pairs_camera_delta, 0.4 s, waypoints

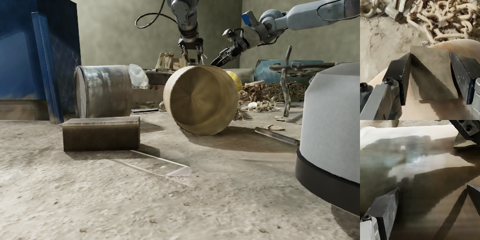R 128 -207 1052, -79 61 -4, -21 -20 96, 71. L 57 -239 1100, 16 49 86, 98 5 -21, 40. Camera 264, 0 -98 -21

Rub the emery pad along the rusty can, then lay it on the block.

R: position x=+5 y=+7 z=+4 rotation rx=+0.1 ry=+0.8 rz=-0.9 grip=-1 | L: position x=+7 y=+5 z=-23 rotation rx=+2.0 ry=+0.5 rz=-0.7 grip=-3
